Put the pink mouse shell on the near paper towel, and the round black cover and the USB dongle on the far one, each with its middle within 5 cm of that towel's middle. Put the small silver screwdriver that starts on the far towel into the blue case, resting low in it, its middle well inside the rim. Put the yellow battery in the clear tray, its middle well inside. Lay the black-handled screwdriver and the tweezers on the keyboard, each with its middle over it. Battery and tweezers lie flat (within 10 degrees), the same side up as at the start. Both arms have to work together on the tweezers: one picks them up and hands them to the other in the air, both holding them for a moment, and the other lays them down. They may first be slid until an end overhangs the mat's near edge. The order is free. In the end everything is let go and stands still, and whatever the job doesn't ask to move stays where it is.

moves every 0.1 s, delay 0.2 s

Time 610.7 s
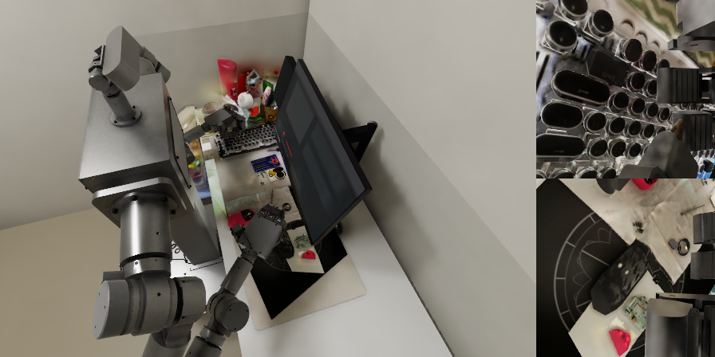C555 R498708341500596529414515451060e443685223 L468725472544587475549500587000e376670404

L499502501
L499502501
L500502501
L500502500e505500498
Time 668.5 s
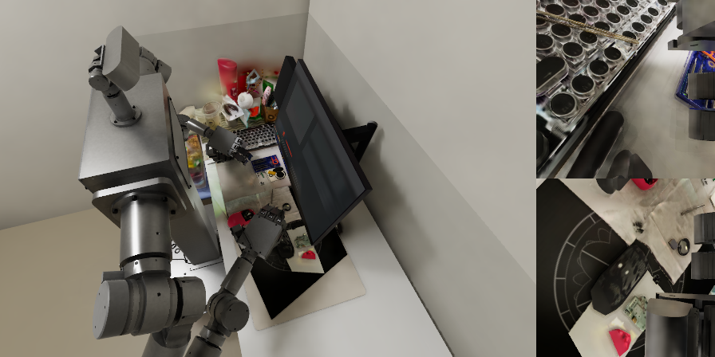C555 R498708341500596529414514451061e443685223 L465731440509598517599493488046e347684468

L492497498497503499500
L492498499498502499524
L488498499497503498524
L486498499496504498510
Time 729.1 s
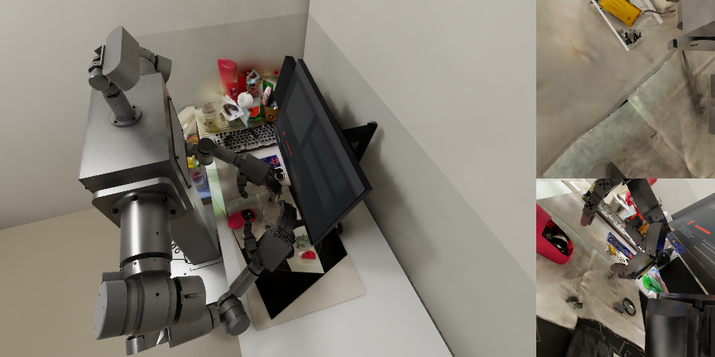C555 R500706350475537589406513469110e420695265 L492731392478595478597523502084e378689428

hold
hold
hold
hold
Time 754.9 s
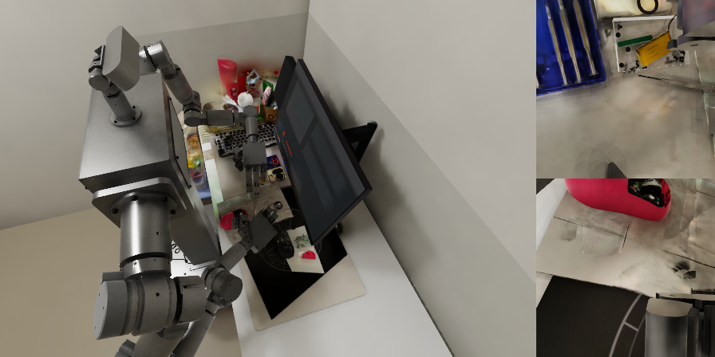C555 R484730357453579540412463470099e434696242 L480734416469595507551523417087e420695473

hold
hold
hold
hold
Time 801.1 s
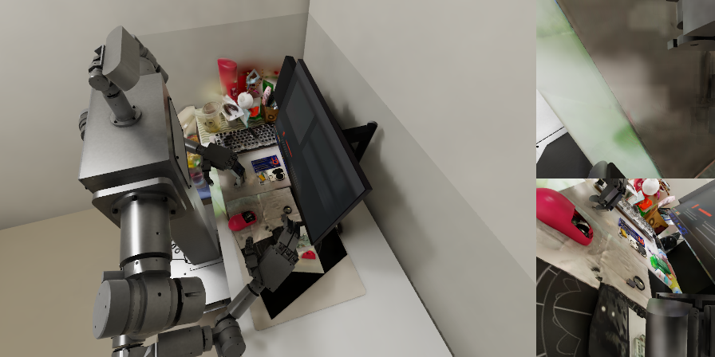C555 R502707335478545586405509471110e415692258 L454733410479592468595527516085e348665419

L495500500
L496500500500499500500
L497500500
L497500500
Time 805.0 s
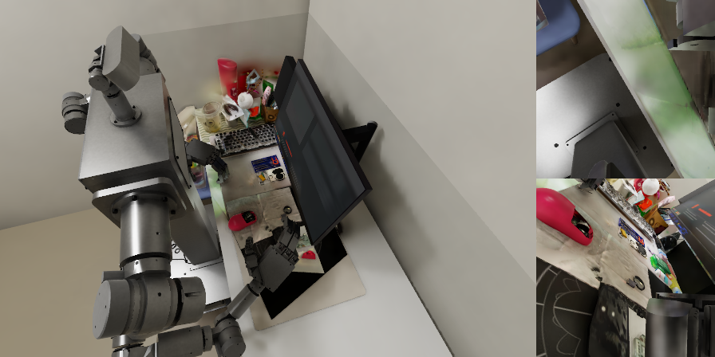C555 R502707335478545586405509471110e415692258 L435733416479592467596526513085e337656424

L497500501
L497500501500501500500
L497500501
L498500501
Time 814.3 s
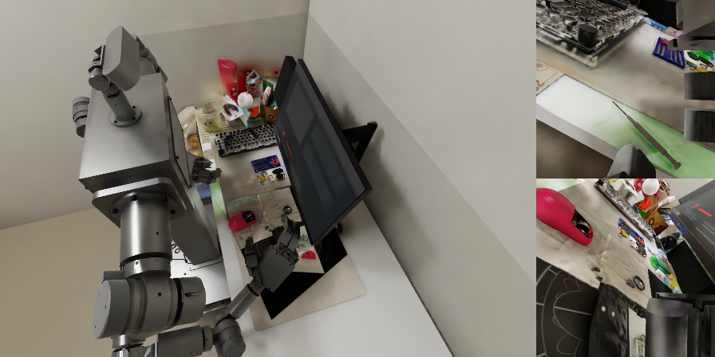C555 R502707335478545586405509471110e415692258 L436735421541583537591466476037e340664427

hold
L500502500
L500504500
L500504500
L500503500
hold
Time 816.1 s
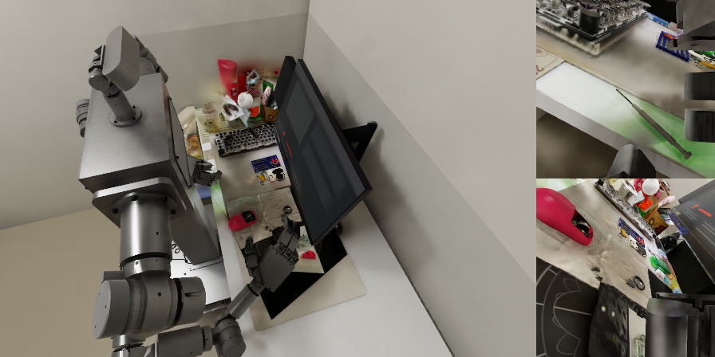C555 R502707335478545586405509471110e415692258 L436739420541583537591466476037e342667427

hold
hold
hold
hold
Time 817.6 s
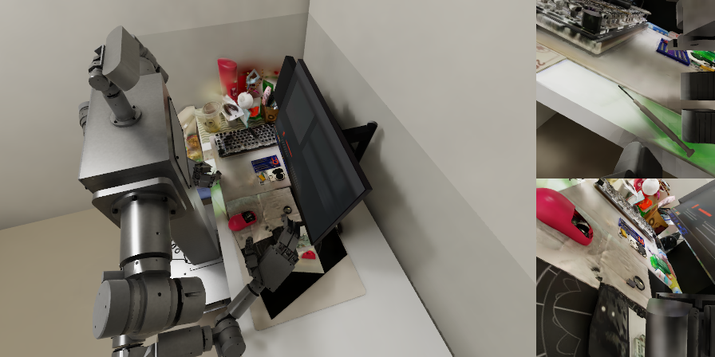C555 R502707335478545586405509471110e415692258 L437741420544579542590462477028e344669426

L500501500500500500492
L500501500500500500492
hold
hold
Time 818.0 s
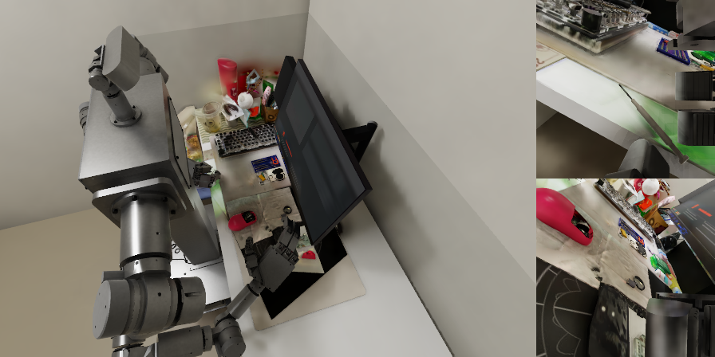C555 R502707335478545586405509471110e415692258 L437741420544579542590462477019e344669426

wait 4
L500499500
L500498500
L500499500500503498500
L500499501500505497500
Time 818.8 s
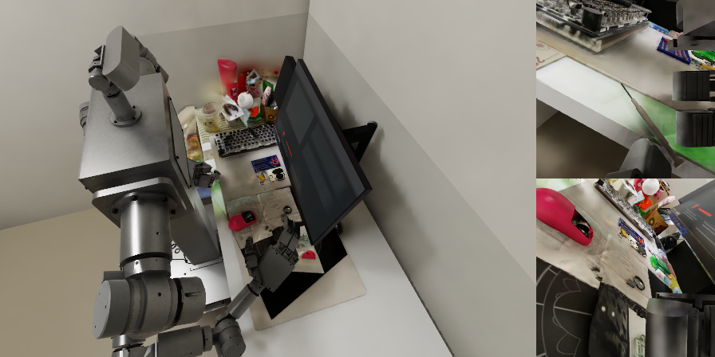C555 R502707335478545586405509471110e415692258 L437741420544579542590462477018e344669427

L499499502500506497500
L499499502501506496500
L500500501501506496500
L500500501500507497500
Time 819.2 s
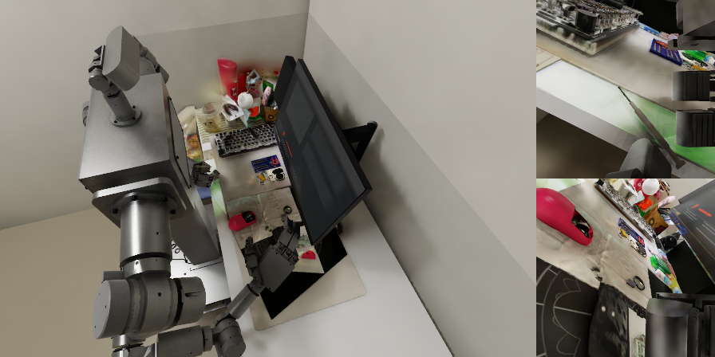C555 R502707335478545586405509471110e415692258 L436741420550578538586459471018e344672431

L500500501500504498493
L501501500501501499493
L502501499
hold
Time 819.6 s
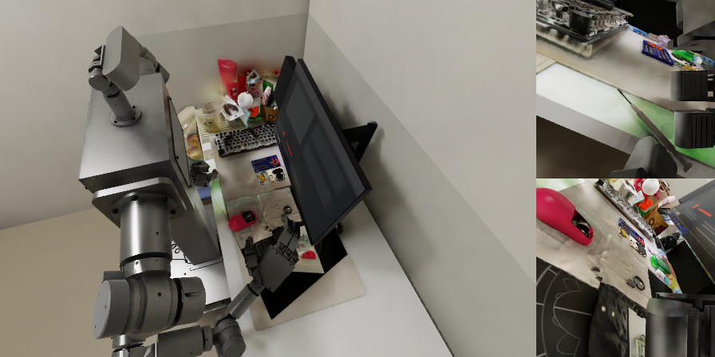C555 R502707335478545586405509471110e415692258 L436741421556575535582456465011e344675435

hold
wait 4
L500501500
L500502500
hold
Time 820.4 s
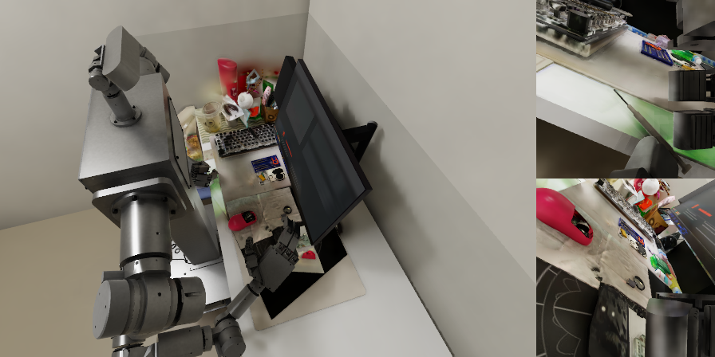C555 R502707335478545586405509471110e415692258 L437741421556575535582456465010e344675435

L500501500
L500501500499500500496
hold
hold
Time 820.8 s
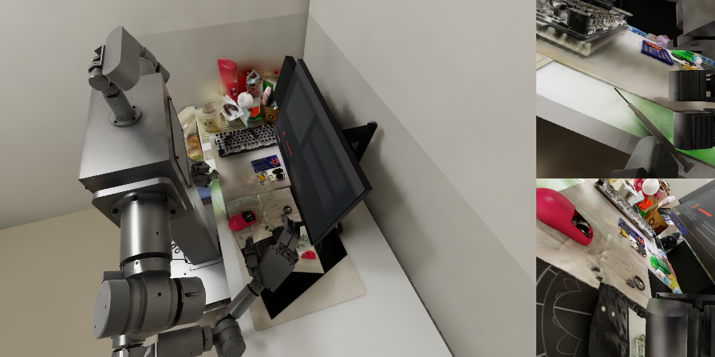C555 R502707335478545586405509471110e415692258 L437742421556575536582455465010e344676435

hold
hold
hold
hold
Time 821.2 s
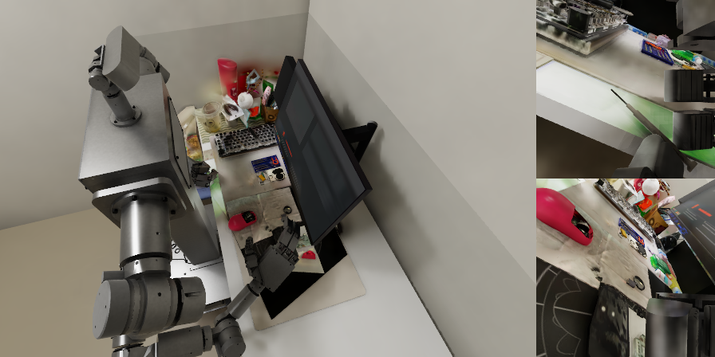C555 R502707335478545586405509471110e415692258 L437742421556575535582455465004e344676435

hold
L500499500
L500497500
L500496500
L500495500
L500497500
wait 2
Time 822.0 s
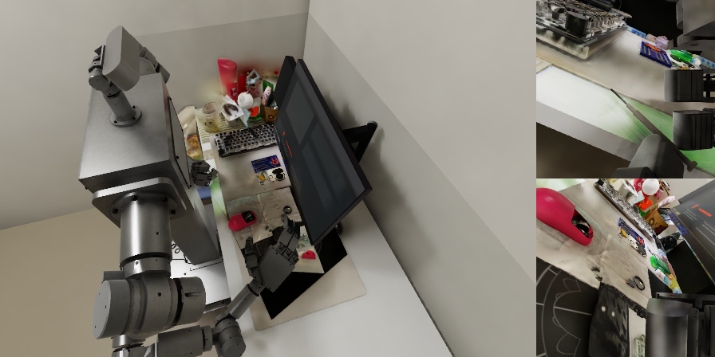C555 R502707335478545586405509471110e415692258 L437740421556575535582455465004e344675435

hold
L501494500501501505500
L502488500502502509500
L501491501502502506500
L505494501503504509500
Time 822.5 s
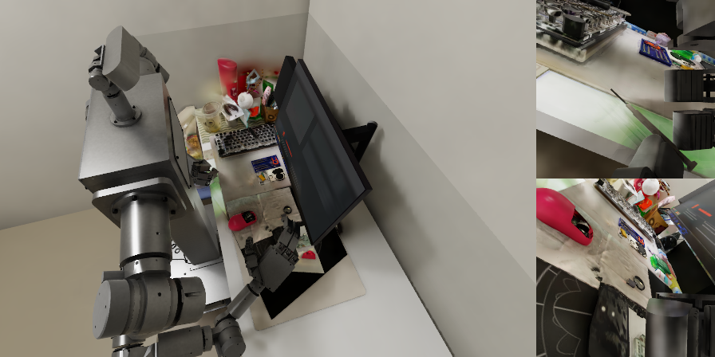C555 R502707335478545586405509471110e415692258 L438738421552578534584460464004e342673435

L509495501505506514500
L512496500506506512500
L514498499505507510500
L512499499504506508500
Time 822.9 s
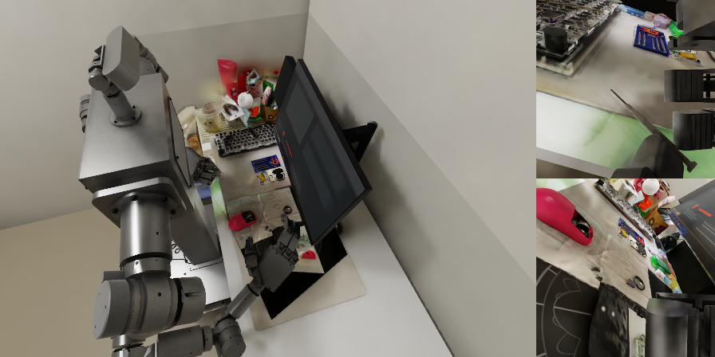C555 R502707335478545586405509471110e415692258 L440736420541584535587476457004e339670436

L512499498504506505500
L513500497503507505500
L514500497503506504500
L515499497503506503500
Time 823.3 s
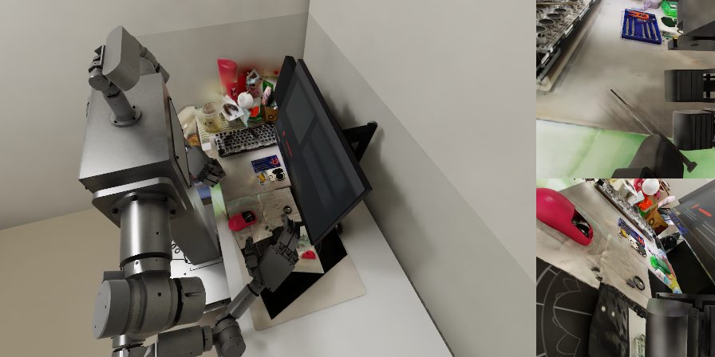C555 R502707335478545586405509471110e415692258 L445736419534587536584489448004e342675440

L511499498502505502500
L511500498502505503500
L512500496502506504500
L514500497503507503500
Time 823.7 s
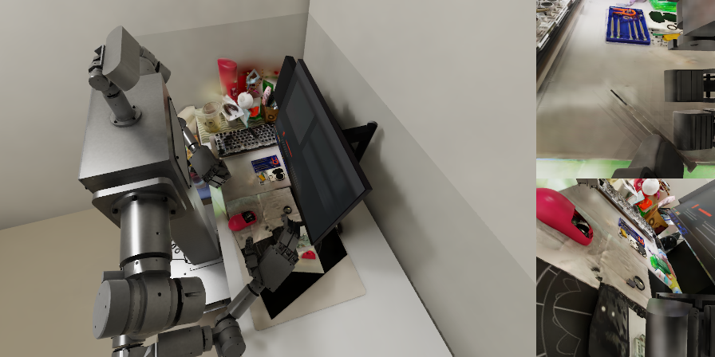C555 R502707335478545586405509471110e415692258 L450736418532588536580495441004e348683444

L515500497503507504500
L511500498503505503500
L511500499502505502500
L513500498502506503500
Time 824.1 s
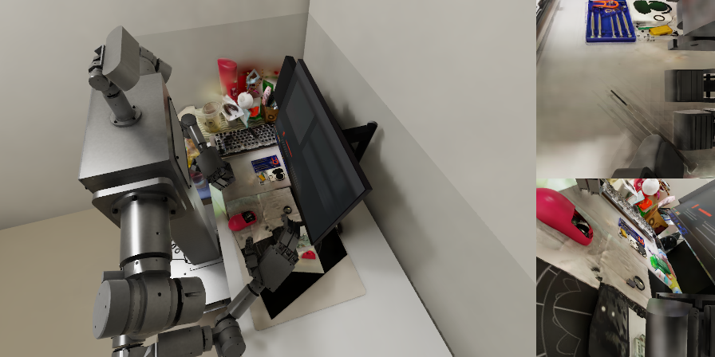C555 R502707335478545586405509471110e415692258 L455736417529589536575502434004e356689447

L516499498502507503500
L514500498502507503500
L512499499502505502500
L512499500501505502500
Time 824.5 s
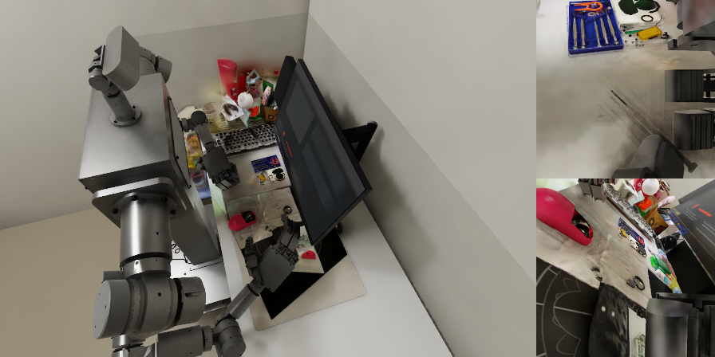C555 R502707335478545586405509471110e415692258 L461736416528589536568508427004e368696451

L513500500501507503500
L515499500502508502500
L515499500502507502500
L512499501501505502500
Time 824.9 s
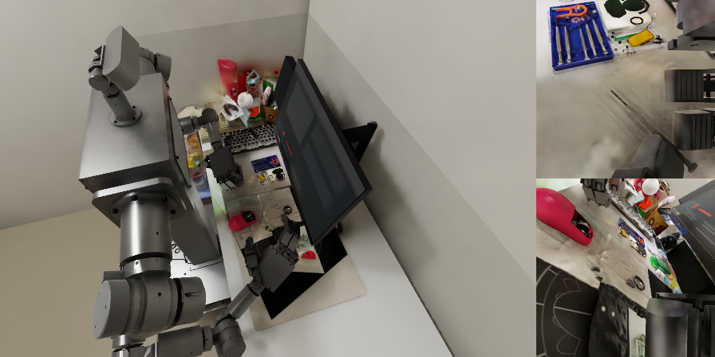C555 R502707335478545586405509471110e415692258 L466736415528590535561512421004e380699454

L512499502501506502500
L513500502501507502500
L514499502501507502500
L515498503501507502500
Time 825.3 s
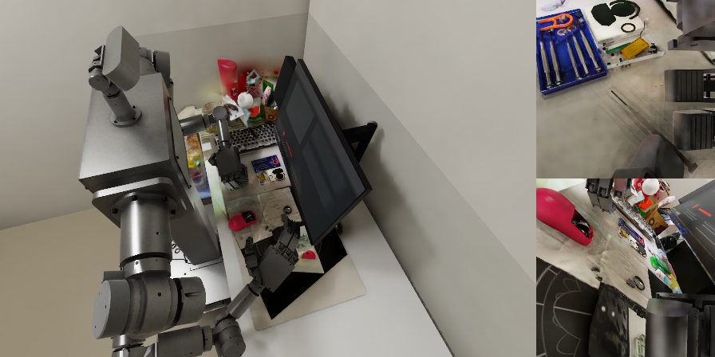C555 R502707335478545586405509471110e415692258 L471736416528590534553515416004e392701457

L513499503500506502500
L511499505500505502500
L511499507500505502500
L512498509500505502500
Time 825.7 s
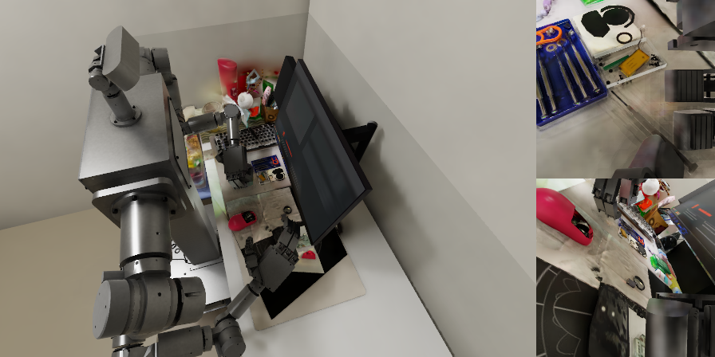C555 R502707335478545586405509471110e415692258 L476736417527591532544518412004e404700460

L512498509500504502500
L509499507500503502500
L508499508499503502500
L508499511499503502500
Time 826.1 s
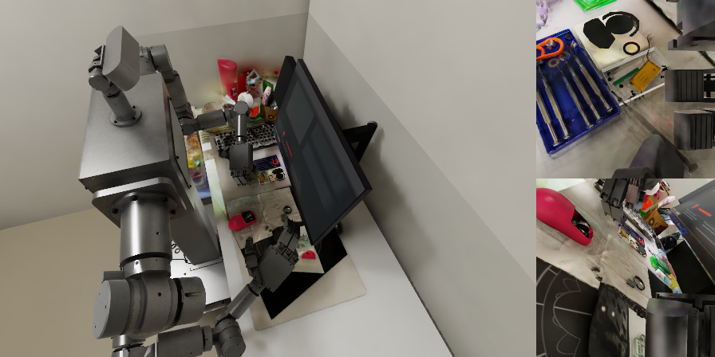C555 R502707335478545586405509471110e415692258 L481735420526592530538519410004e412699463

L508498512499503502500
L508498512499502502500
L506499508
L505499508500502501500
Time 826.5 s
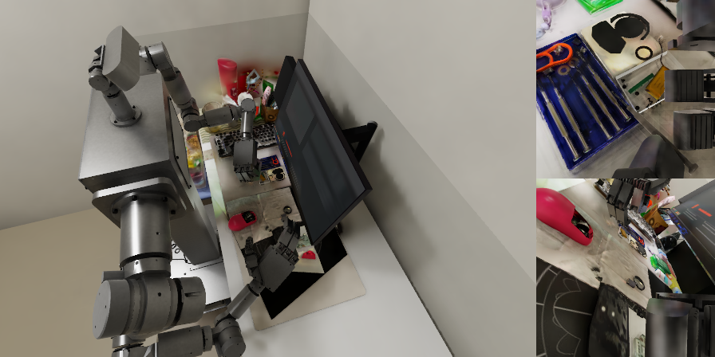C555 R502707335478545586405509471110e415692258 L484735424525593527533519407005e420696467

L505499509
L506499510499502501500
L506500508
L506499507500502501500
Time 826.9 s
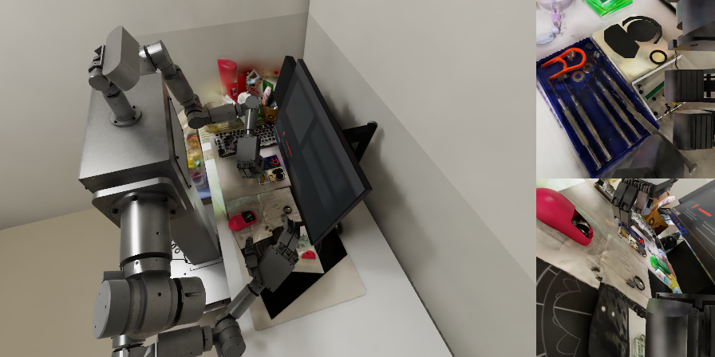C555 R502707335478545586405509471110e415692258 L486735428524594526531519407004e424694469

L504499507500502502500
L503499506
L503499505
L503500505499501500500
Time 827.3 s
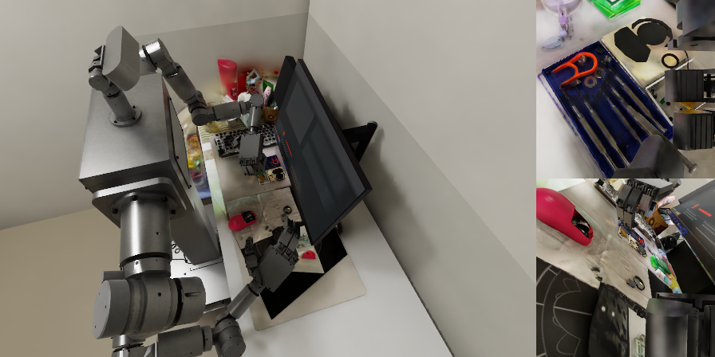C555 R502707335478545586405509471110e415692258 L489734431522594525528518406005e428692472

L503500505
L503499504500501501500
L503499504e505495509
L502500503e503496510
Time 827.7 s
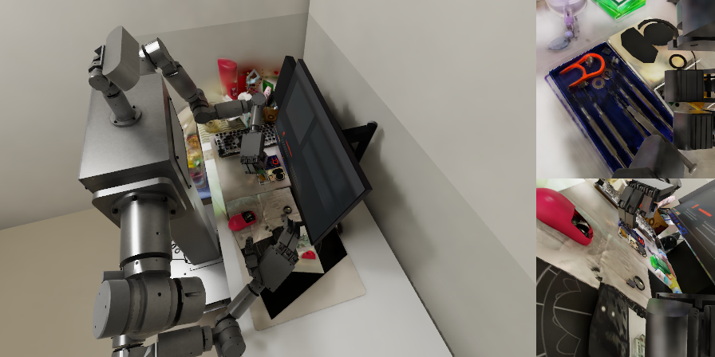C555 R502707335478545586405509471110e415692258 L489734433522594524527518405004e430691473

L502500503499501501500
L502500503
L502499503
L501499503
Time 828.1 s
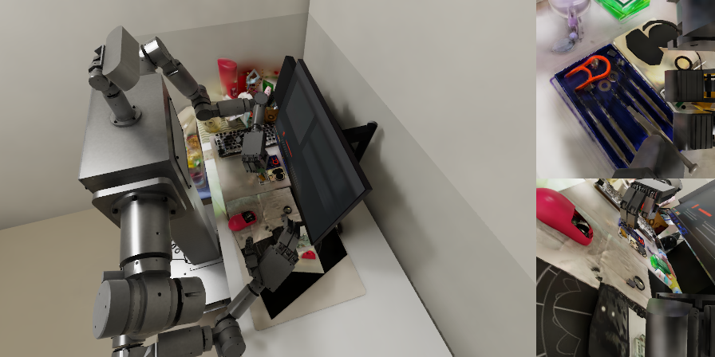C555 R502707335478545586405509471110e415692258 L491734434521595523526517405004e432689476

L501500502
L501500502
L501500502
L501500502500501501500
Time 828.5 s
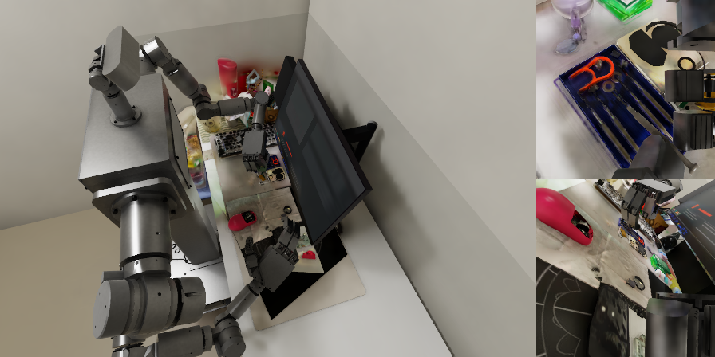C555 R502707335478545586405509471110e415692258 L491734435521595523525517405004e433688476

L501500502e504495507
L502499502e502496507
L502499502
L501500502
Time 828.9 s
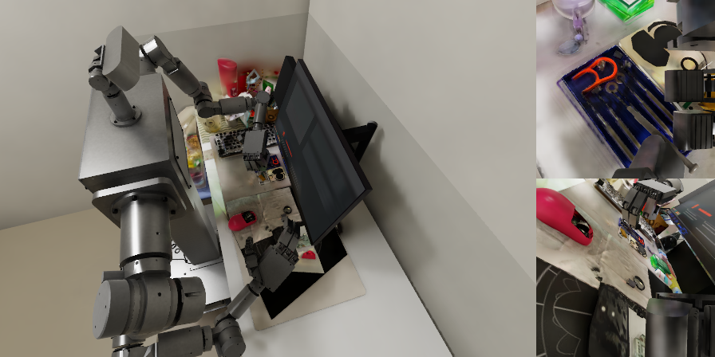C555 R502707335478545586405509471110e415692258 L492734436521595523524517405004e434687478

L501500502
hold
hold
hold
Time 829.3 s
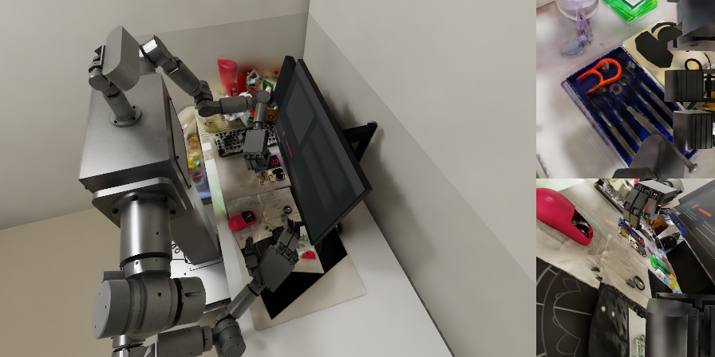C555 R502707335478545586405509471110e415692258 L492734437520595523525518405004e435686479

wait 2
L500501500500501500500
L501502501
L501502501
L500502500499501500500
L500503500
